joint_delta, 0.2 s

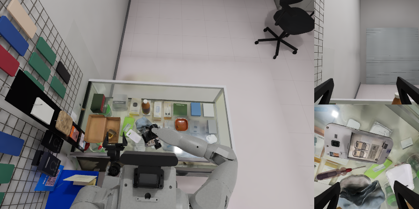R joints -42 -34 76 109 58 49 72, 418 27 78, 9 15 -98, -53 85 8, 76. L joints -44 5 -2 -133 -2 -29 -8, 351 220 325, 88 3 47, 4 -100 0, 89. Camera 57 -16 1336, 44 0 -90, 5 -100 2

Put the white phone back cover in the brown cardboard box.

R449535556480541511443501 L497503497494490461488500
